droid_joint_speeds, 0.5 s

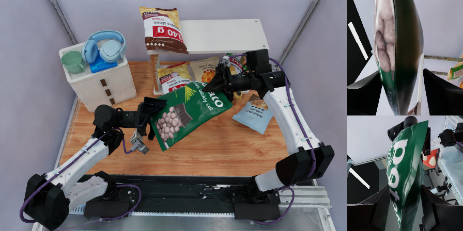R joints 14 84 90 -49 -77 57, 234 -71 403, -7 99 -15, -16 -16 -97, 46. L joints -27 57 36 45 67 73, 195 48 377, -10 -98 17, 5 -18 -98, 64. Camera -166 13 953, 51 2 -86, 2 -100 -2

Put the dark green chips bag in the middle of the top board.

[0.00, 0.01, 0.00, -0.01, 0.00, -0.01, 0.53, 0.00, -0.01, 0.00, -0.02, -0.01, 0.00, 0.01]
